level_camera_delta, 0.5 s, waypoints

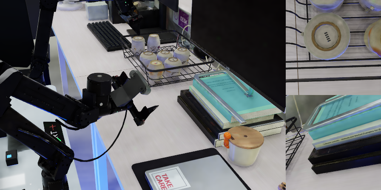R 14 519 904, 78 13 61, 49 48 -73, 87. L -32 466 1355, 32 94 11, 31 0 -95, 87. Camera 674, 0 50 87, 100 0 0

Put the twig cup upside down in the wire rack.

R500500500500500500501 L496493498499500500501
